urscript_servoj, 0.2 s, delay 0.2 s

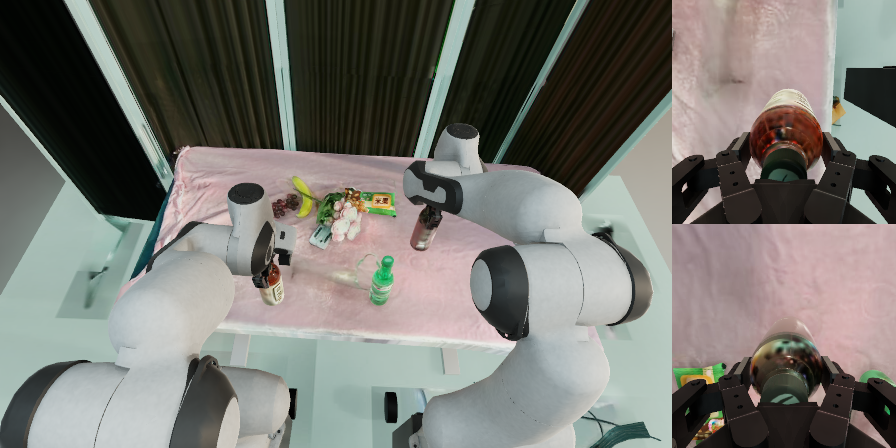R joints 3 10 3 -121 -1 131 53, 564 -191 198, 0 -1 -100, -100 2 0, 58. L joints 1 -28 -1 -164 -1 135 44, 336 246 192, -1 0 -100, -100 -1 1, 60. Camera -115 42 1098, 57 3 -82, 9 -100 2
servoj([0.0526, 0.1728, 0.0529, -2.1189, -0.0228, 2.2906, 0.9292]) # right
rq_move(80) # right
servoj([0.0101, -0.4972, -0.0173, -2.8574, -0.0174, 2.3494, 0.7761]) # left
rq_move(76) # left

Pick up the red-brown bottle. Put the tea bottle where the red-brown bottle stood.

servoj([0.0526, 0.1728, 0.0529, -2.1185, -0.0222, 2.2888, 0.9292]) # right
rq_move(199) # right
servoj([0.0101, -0.5181, -0.0169, -2.8578, -0.0174, 2.3381, 0.7762]) # left
rq_move(195) # left
